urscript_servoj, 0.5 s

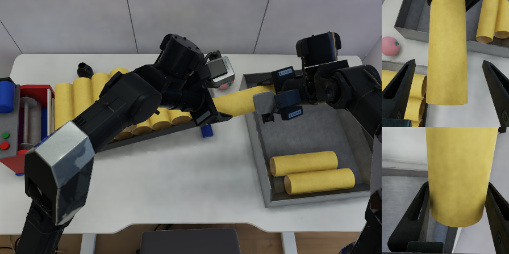R joints 12 112 -93 40 20 -95, 400 -187 239, 42 44 -79, 79 25 56, 54. L joints -42 130 -128 41 -20 22, 361 -77 282, 29 -71 -64, -95 -31 -9, 77. Camera -7 3 863, 47 -2 -88, -2 -100 1
servoj([0.2124, 1.9607, -1.6194, 0.6993, 0.3572, -1.6569]) # right
rq_move(113) # right
servoj([-0.7384, 2.2724, -2.2412, 0.7109, -0.3520, 0.3895]) # left
rq_move(53) # left

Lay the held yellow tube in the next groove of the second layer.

rq_move(146) # right
servoj([-0.7325, 2.2543, -2.0205, 0.5171, -0.3683, 0.3949]) # left
